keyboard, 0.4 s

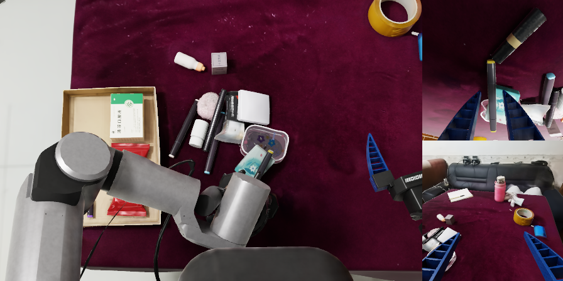R 335 905 224, -26 26 93, 96 1 27, 102. L 84 1101 151, 15 95 28, -89 0 46, 34. Camera 1151, 0 97 23, 100 0 0

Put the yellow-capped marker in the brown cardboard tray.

L> d2 f6 w2 x1
